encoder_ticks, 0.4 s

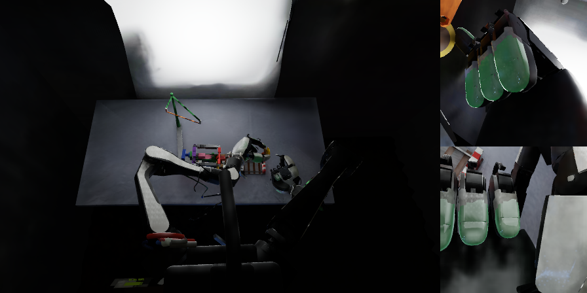R joints -98 -45 35 24 57 120, 350 -288 156, 95 -27 15, -25 -38 89, 15, tips 31 86 67, 35 47 73, 15 70 -3, 30 67 -19, 44 66 -31. L joints 22 -105 51 96 79 -108, 368 -201 183, 10 -94 -33, 96 17 -20, 36, tips 6 -105 87, 6 -43 90, 16 -80 19, 36 -79 13, 54 -79 7. Camera -132 25 1203, 46 -3 -89, -1 -100 2
939,1540,2442,2321,2701,3415,15,31,86,67,35,47,73,15,70,-3,30,67,-19,44,66,-31,2294,856,2632,3142,2951,821,36,6,-105,87,6,-43,90,16,-80,19,36,-79,13,54,-79,7

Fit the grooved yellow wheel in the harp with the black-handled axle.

939,1540,2442,2321,2701,3415,0,31,86,67,35,47,73,15,70,-3,30,67,-19,44,66,-31,2235,870,2640,3044,2902,944,0,6,-105,87,6,-43,90,16,-80,19,36,-79,13,54,-79,7
